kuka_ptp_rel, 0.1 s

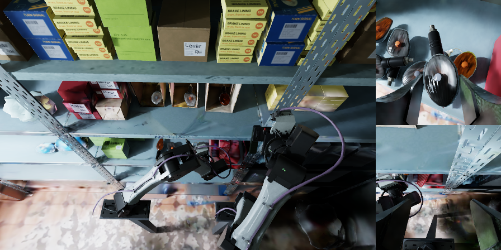R joints -34 45 74 -66 -28 -20, 190 -292 499, 85 1 -53, 1 -100 0, 87. L joints -65 144 77 -11 -73 -77, 314 -57 108, 89 35 -28, 37 -93 -1, 51. Camera -163 -20 1143, 54 1 -84, 2 -100 1

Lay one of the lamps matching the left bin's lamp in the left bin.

L: PTP_REL {A1 0.04, A2 -0.01, A3 0.05, A4 0.13, A5 0.02, A6 0.15}
L: GRIP(10.2)
